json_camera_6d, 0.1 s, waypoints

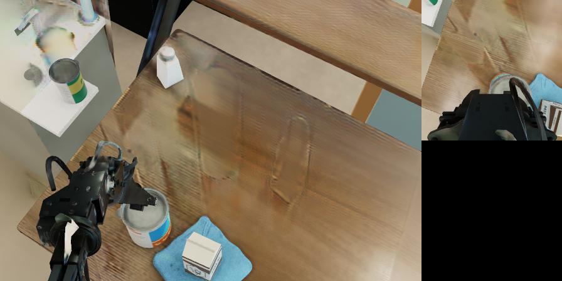R -118 76 701, 5 19 98, 98 17 -8, 29. Camera 765, 0 -46 -89
{"arm": {"position": [-0.118, 0.076, 0.701], "rotation": [0.186, -0.967, 0.175, 0.981, 0.174, -0.080], "gripper": 0.029}}

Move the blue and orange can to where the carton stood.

{"arm": {"position": [-0.118, 0.077, 0.702], "rotation": [0.187, -0.966, 0.181, 0.981, 0.174, -0.084], "gripper": 0.029}}
